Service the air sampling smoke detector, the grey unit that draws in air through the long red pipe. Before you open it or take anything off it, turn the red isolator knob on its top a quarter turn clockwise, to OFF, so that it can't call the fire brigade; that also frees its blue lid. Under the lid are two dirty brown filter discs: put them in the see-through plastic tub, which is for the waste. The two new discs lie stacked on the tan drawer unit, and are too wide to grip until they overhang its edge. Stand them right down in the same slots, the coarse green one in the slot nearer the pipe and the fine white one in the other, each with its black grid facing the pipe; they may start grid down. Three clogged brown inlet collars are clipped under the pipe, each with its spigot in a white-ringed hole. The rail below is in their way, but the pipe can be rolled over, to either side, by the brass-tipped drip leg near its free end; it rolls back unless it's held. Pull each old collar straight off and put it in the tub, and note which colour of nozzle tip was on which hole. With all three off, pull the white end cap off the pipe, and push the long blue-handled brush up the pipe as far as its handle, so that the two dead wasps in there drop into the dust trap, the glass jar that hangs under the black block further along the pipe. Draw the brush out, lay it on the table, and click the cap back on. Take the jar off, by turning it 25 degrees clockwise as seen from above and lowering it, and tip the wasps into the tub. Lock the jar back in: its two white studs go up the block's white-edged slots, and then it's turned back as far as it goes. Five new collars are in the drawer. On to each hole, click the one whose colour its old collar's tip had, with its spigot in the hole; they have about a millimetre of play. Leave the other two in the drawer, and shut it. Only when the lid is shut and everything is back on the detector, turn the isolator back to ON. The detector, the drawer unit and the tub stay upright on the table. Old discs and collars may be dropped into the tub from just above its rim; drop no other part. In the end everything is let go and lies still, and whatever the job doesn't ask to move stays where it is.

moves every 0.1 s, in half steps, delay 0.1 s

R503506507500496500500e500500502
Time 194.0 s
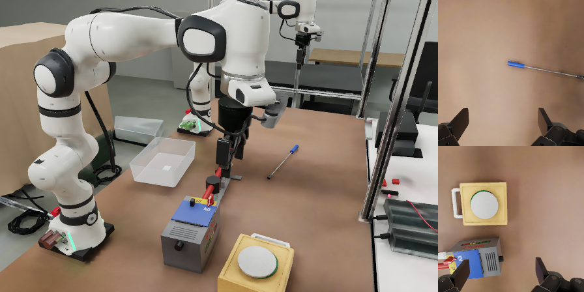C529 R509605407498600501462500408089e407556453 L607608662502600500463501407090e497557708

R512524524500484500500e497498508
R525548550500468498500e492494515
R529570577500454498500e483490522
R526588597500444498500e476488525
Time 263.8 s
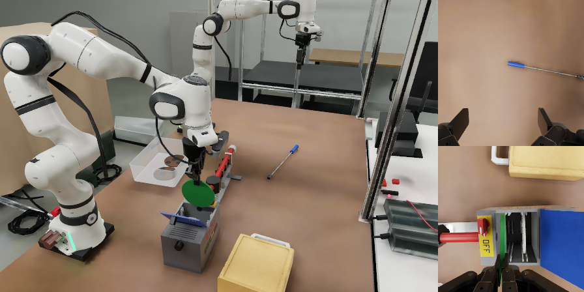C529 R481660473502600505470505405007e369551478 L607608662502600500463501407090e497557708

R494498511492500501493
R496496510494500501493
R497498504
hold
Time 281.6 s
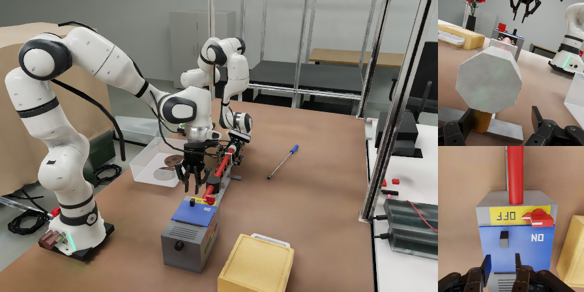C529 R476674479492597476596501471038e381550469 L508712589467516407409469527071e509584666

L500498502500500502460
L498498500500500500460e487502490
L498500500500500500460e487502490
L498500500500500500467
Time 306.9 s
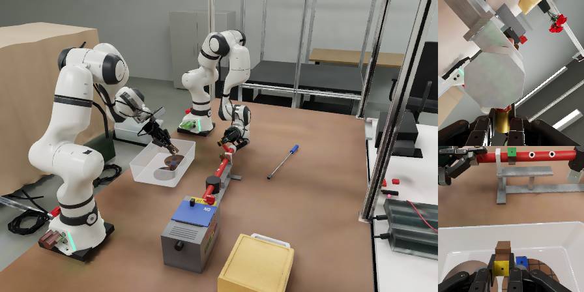C529 R440693598567572480471500404023e392568515 L502682592461487409573436478021e511575678

R500500500500500500515
R526494490500500500515
R549486481500500500509
R566480476
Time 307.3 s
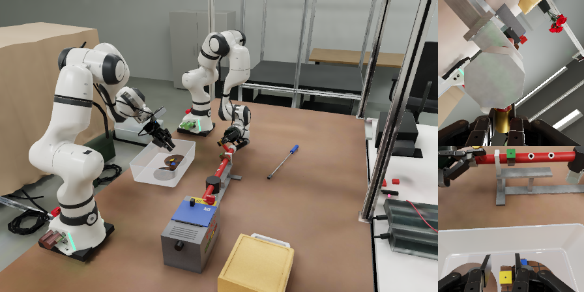C529 R445692596567571479470500404038e393567514 L502682592461487409573436478021e511575678

R560482477
R556484476
R558484479
R560484477
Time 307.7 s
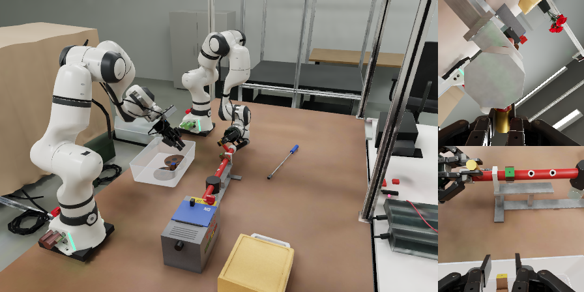C529 R458688591567572480471500404038e395565509 L502682592461487409573436478021e511575678

R558484477
R558486477
R560488479
R560490479
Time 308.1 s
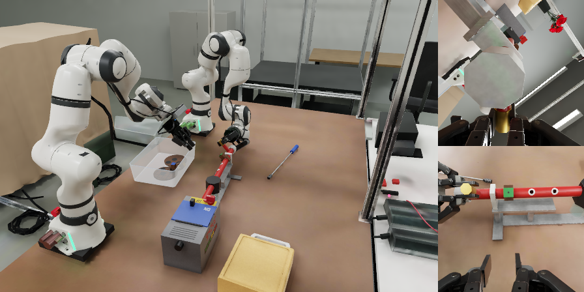C529 R471685586567572480471500404038e398564506 L502682592461487409573436478021e511575678

R558492479
R558492479
R560494477
R536496487
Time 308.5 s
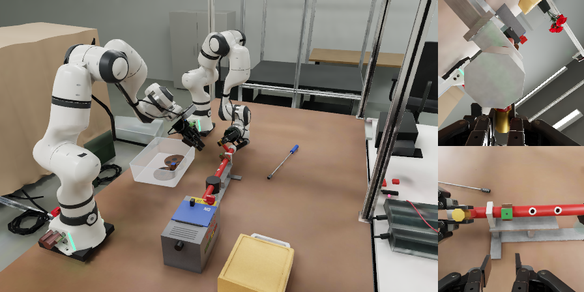C529 R483684581567572480471500404038e401563504 L502682592461487409573436478021e511575678

R530498490
R530496490
R543496484
R525500494
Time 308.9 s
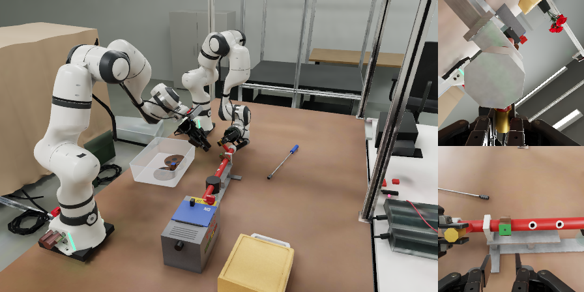C529 R489683579567572480471500404038e403563503 L502682592461487409573436478021e511575678

R514500498
R515498496
R524498491
R519500495
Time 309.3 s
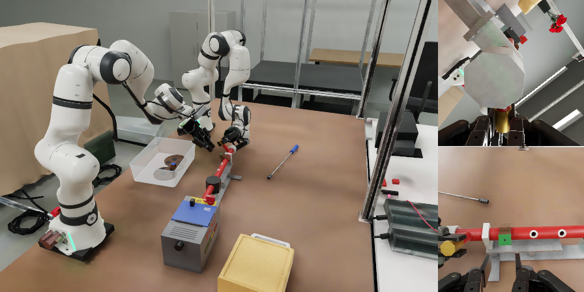C529 R493683577567572480471500404038e404564503 L502682592461487409573436478021e511575678

R514500498
R514498498
R515500494
R515500496
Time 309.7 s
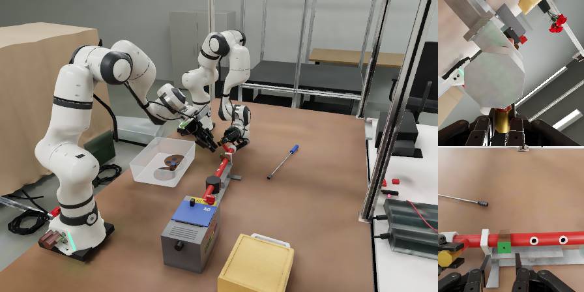C529 R497682576567572480471500404038e405564502 L502682592461487409573436478021e511575678

R508500499
hold
hold
hold
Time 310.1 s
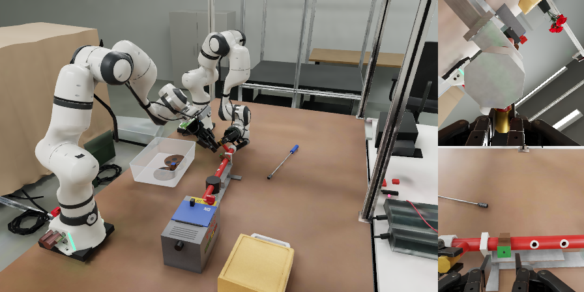C529 R498682576567572480471500404038e406565503 L502682592461487409573436478021e511575678

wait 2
R513516496
R526530492
R531536493
R529528496
R521520497
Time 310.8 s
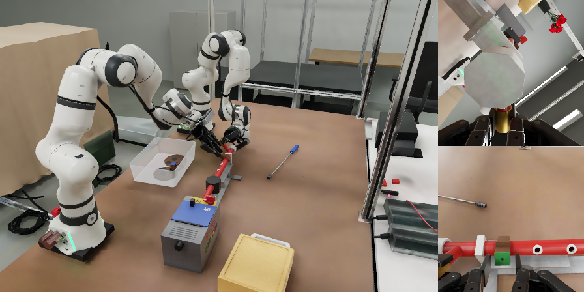C529 R503689574567572480472500404038e409567505 L502682592461487409573436478021e511575678

R521520495
R515514496
R506504501
R498498502500500498462
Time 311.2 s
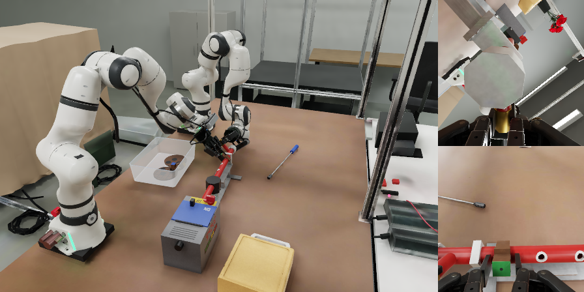C529 R506692574567572480472500404038e411569506 L502682592461487409573436478021e511575678

R498498500500500500462
R500498498498500500465
R500498498500502500475
R492488501500502500477
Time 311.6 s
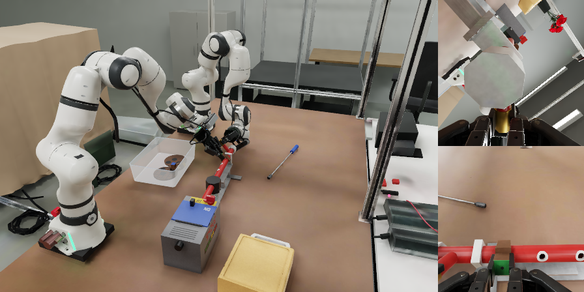C529 R506692574567572480472500404023e411569506 L502682592461487409573436478021e511575678

R483480505500500500477
R475472506498500500477
R472470508
R466464509
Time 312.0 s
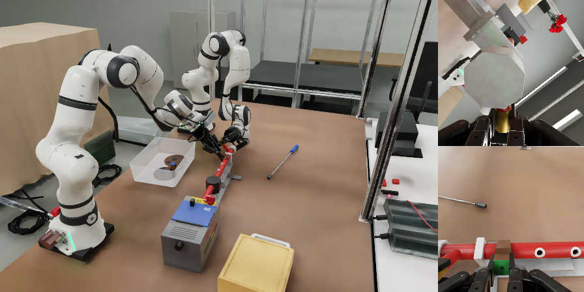C529 R503688575567571480471500404023e409567505 L502682592461487409573436478021e511575678

R464464509
R475478504
R490494498
R503508496
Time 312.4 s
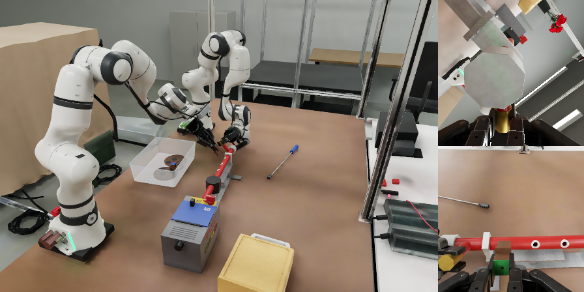C529 R497682576567571479471500404023e405564503 L502682592461487409573436478021e511575678

R502504500
hold
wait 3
R475500516
R452502533
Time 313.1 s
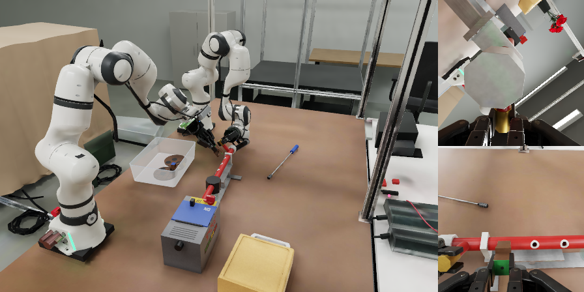C529 R497683577567571480472500404023e405564503 L502682592461487409573436478021e511575678

R437502539
R444500536
R448500534
R446502534
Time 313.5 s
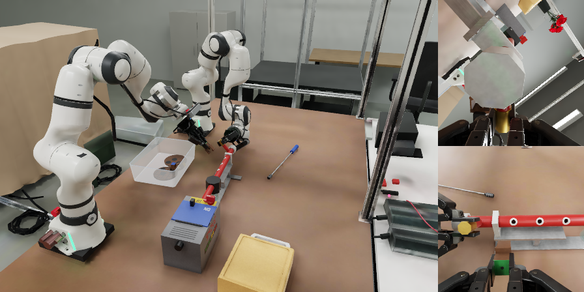C529 R484683586567571480472500404023e402565506 L502682592461487409573436478021e511575678

R442502536
R444502534
R446502534
R444504532
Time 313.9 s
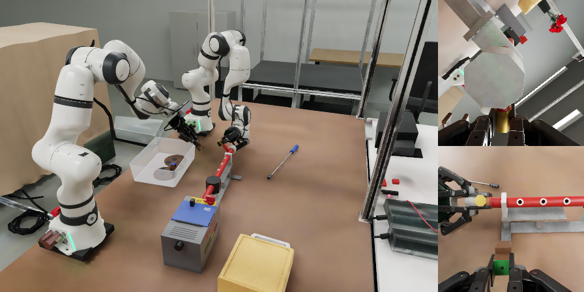C529 R473683593567571480472500404023e399566509 L502682592461487409573436478021e511575678

R443510530
R441514527
R443518526
R444520524
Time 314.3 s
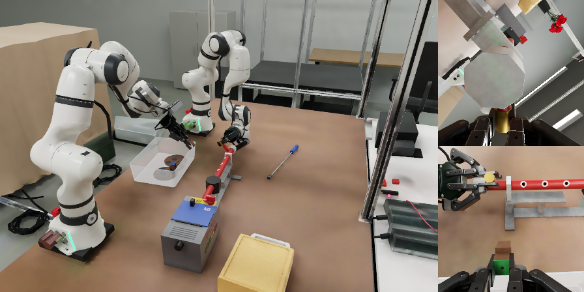C529 R459686600567571480472500404023e396568513 L502682592461487409573436478021e511575678

R468512511
R473512506
R470512508
R460518512
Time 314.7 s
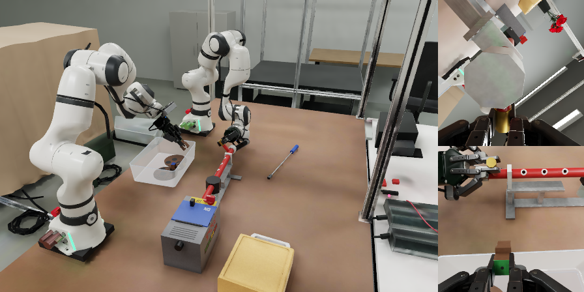C529 R451689602567572480472500404023e395570516 L502682592461487409573436478021e511575678

R477510507
R488506502
R488506502
R479508505
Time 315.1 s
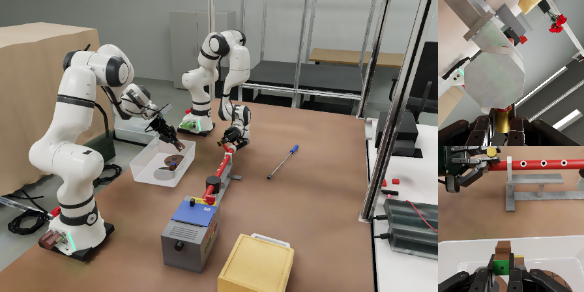C529 R447691604567571480472500404023e394571518 L502682592461487409573436478021e511575678

R483508503
R487506504
R488506502
R488504502
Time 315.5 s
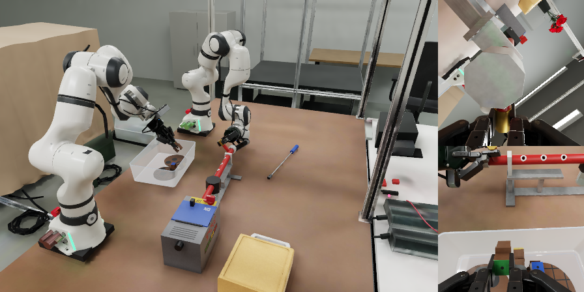C529 R444693605567571480472500404023e393572519 L502682592461487409573436478021e511575678

R488504502
R494502501
hold
hold
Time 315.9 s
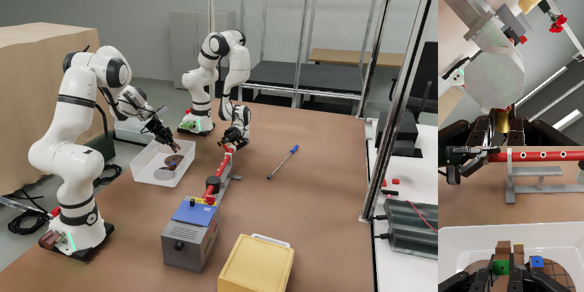C529 R442693605567571480472500404023e393572520 L502682592461487409573436478021e511575678

hold
R500500498500500500515 L493508503496500485514
R500500500502500500515 L487516504490500470508
R500500500502500500515 L487518506489502466508
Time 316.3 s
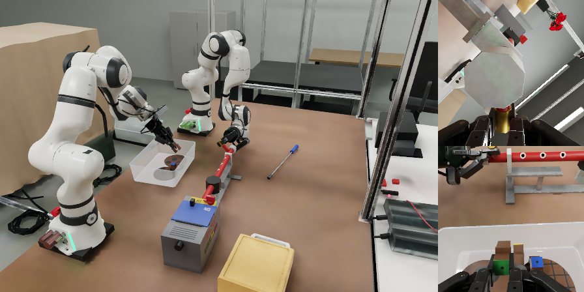C529 R442693605567571480471500404029e393572519 L501684592461490409565427480029e511576677

R498500500500500500509 L483514503487504466500
R527490498498484502518 L482512501487504466500
R553482498497468504518 L482514501489502466500
R572476493501462508518 L483516503489502466500
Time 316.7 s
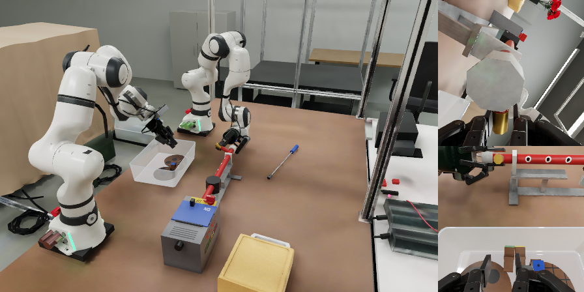C529 R447691605568572486483498402045e394570516 L499688593458494410543411486029e511577675

R568480492499462508511 L484514502487502466500
R561480497497462506500 L486516500487502466500
R561480497497464506500 L488520500487502466500
R563478496499464506500 L490518498487502466500
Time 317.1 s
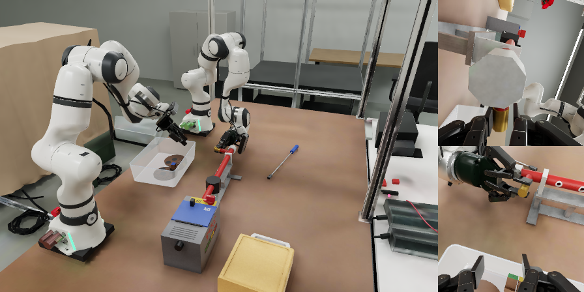C529 R461687604566575504511496401056e398564507 L497693594457498410517402494029e511578674

R563478496499462506500 L492516499487502468500
R559484495497462506500 L492518497489502466500
R561486495497462506500 L494518497489504466500
R563488496497462506500 L496518497489504466500
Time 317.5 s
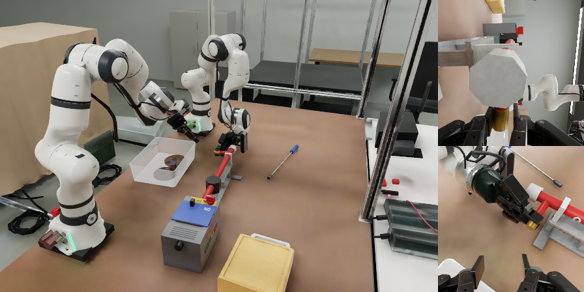C529 R475683603559578520538494408056e403562500 L497697594456503410490401501029e511579672

R562492491497462508500 L499518496487502466500
R560500491497462508500 L499518496487502466500
R558504493499462508500 L499518494487502466500
R560510493499462508500 L501516494487502468500
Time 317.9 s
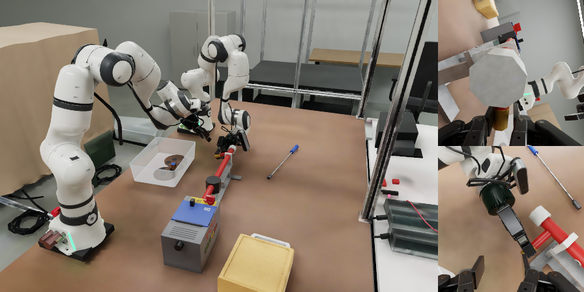C529 R487681601550581532560494420056e410563496 L498702594457507410467406508029e510580670

R560510491497462508500 L503516494487502468500
R558510491497462508500 L505516495489502466500
R558510491497462508500 L507514493489502466500
R560510489496462510500 L505512491487502466500
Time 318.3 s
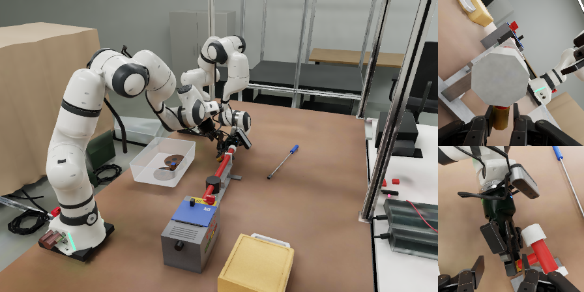C529 R501684598534584542582496443056e425570488 L501706593460512409441421516029e510582668

R560510493498462510500 L507512491487502466500
R557510495498460510500 L509512491489502466500
R558512491499460508500 L509510491489504466500
R533506497499478506500 L511508492487502466500
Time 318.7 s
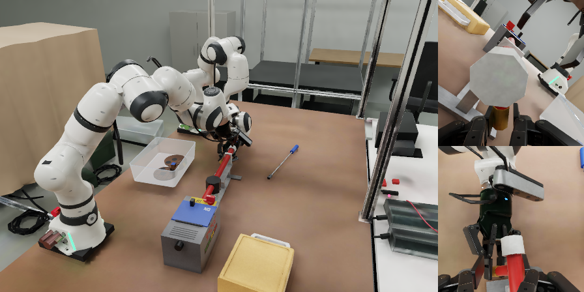C529 R514686594516586548595499469056e439579478 L504709592463515408422441522029e509583667

R507498505 L511508492487502466500
R486496510 L514506490489502468500
R498498502 L518504489489502468500
R505504493 L520502487491502478507
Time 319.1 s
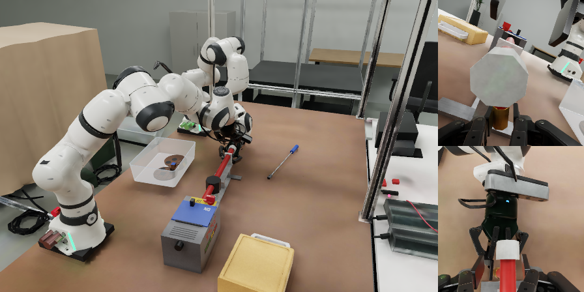C529 R515686595514587548596500471056e443583476 L509711590467517407410466526029e509584666

L518502489495502491507
R499500504 L518500487496504497506
L518498489e493512483
L507498493498504502508e487510482
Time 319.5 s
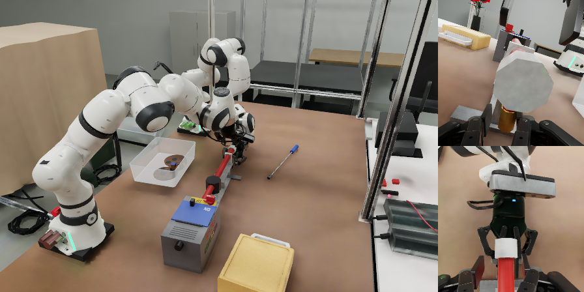C529 R515686595514587548596500471056e443583476 L515713589468517407408470526036e509585665

L495496495498502502508
L499492520498502502508
L511486544
L514480555
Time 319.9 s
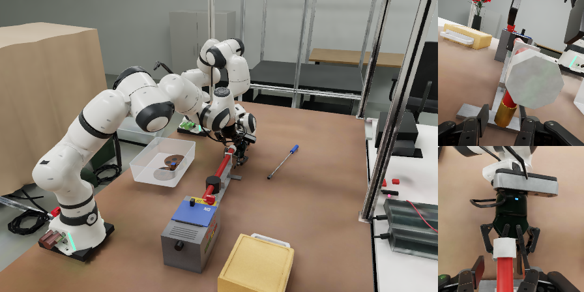C529 R515686595514587548596501471056e443583476 L517713593468517407408469526045e508585664

L508482542e499490508
L500486528e490494498
L494490513
L496492512
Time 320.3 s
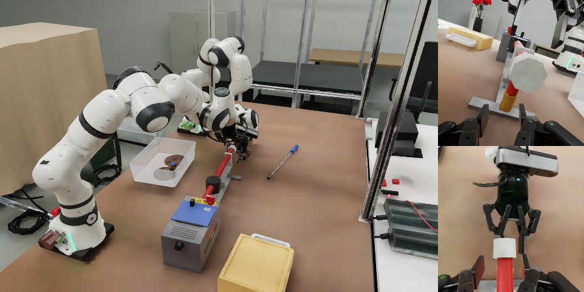C529 R515686595514587548596501471056e443584476 L519711600468517407408470526045e509584665

L498490514
L500490516
L498490514e493498495
L496490512e489500492
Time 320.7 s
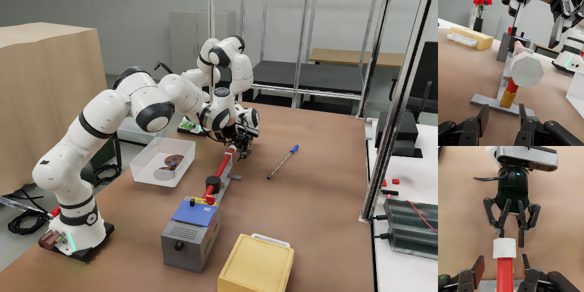C529 R515686595514587548596501471056e443584476 L521710603468517407408470526045e510584666

L492492511
L496492510
L497492508
L493492503
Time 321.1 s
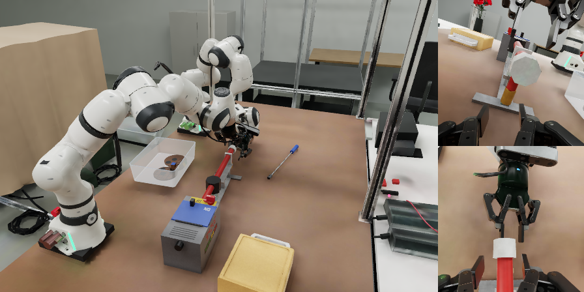C529 R515686595514587548596501471056e443584476 L521710606468517407408470526045e509584665

L490494498e491500493
L492494497e491500493
L492496497
L494496497
